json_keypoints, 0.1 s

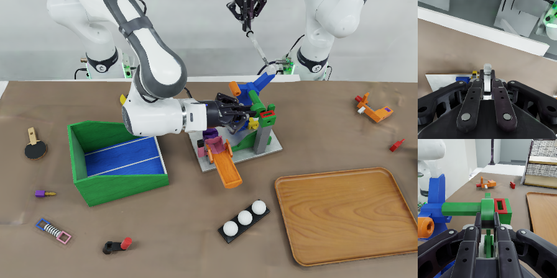R 440 100 194, -30 92 -27, 95 31 -2, 18. L 106 117 230, 24 8 -97, -29 96 1, 11. Camera 1030 -45 896, -58 3 -82, 2 100 2
{"right": {"points": [475.6, -9.4, 226.5, 421.6, 94.6, 194.4, 457.7, 106.2, 193.7]}, "left": {"points": [76.7, 107.4, 346.3, 101.4, 132.4, 230.5, 110.7, 102.5, 230.3]}}

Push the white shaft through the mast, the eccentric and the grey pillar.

{"right": {"points": [474.5, -4.9, 217.3, 430.0, 102.6, 186.0, 449.2, 108.6, 186.0]}, "left": {"points": [76.5, 107.4, 346.1, 103.0, 126.9, 230.3, 108.9, 107.8, 230.2]}}
